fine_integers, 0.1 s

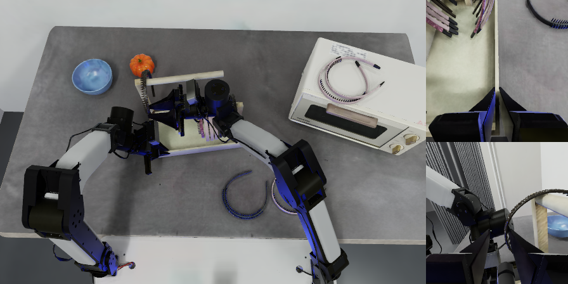R 384 172 206, -10 100 2, 97 10 -23, 29. L 332 157 34, 8 -63 -77, -99 -14 1, 5. Camera 4 0 929, 38 1 -93, 1 -100 -1
38386,17206,20561,-12360,-10777,-9687,2902,33156,15663,3374,19604,-16976,7011,535

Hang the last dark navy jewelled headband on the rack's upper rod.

38578,14849,20925,-12310,-10836,-9797,3006,33156,15662,3376,19605,-16976,7011,0
